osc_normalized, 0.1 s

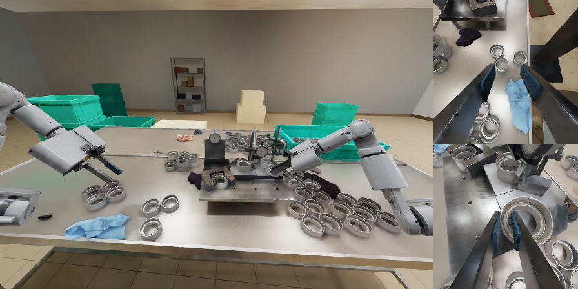R 576 -260 135, 27 64 -72, 92 -40 0, 15. L 450 346 203, 1 -62 -78, -100 -1 -1, 39. Base. Camera 48 1 512, 90 -1 -43, -1 -100 1

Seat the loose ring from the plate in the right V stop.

[0.016, 0.009, 0.002, 0.003, -0.003, 0.004, 1.00, 0.000, 0.000, 0.000, 0.000, 0.000, 0.000, 0.19, 0.000, 0.000, 0.000]
